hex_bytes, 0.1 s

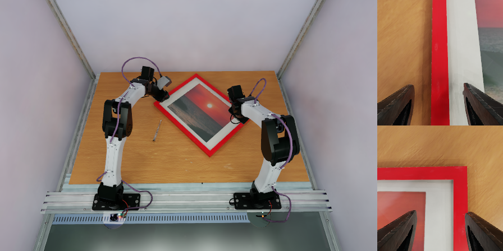R 280 875 588, 33 85 41, 69 8 -72, 51. L -128 906 746, 46 78 42, 69 -1 -72, 51. Camera 948, 1 86 51, 100 -1 0

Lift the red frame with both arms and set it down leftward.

7FD7FB77D8178008066C381B8107688008008006BC
